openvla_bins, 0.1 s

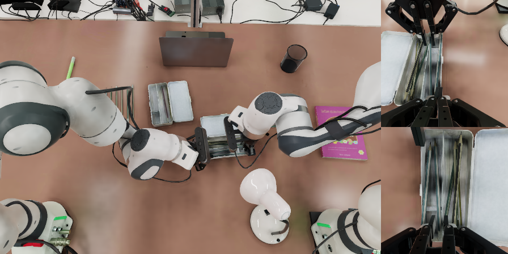R 212 73 980, -1 39 92, -15 -91 38, 18. L 76 116 959, 65 23 72, 11 92 -39, 0. Camera 965, 1 -39 -92

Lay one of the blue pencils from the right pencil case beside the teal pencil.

128 128 128 128 128 128 52 128 128 128 128 128 128 1
